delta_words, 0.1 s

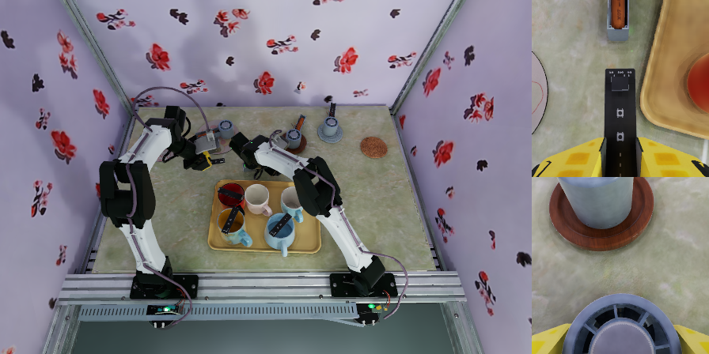R 43 916 616, 45 73 51, 73 3 -68, 59. L -194 841 558, 51 85 13, 22 2 -98, 19. Camera 960, 1 86 51, 100 -1 0

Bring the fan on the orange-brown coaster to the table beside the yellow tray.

R right 2 down 4 near 3 tipnear 1 tipright 3 close 41 L right 7 down 18 away 5 tipnear 1 cw 2 tipright 4 close 19
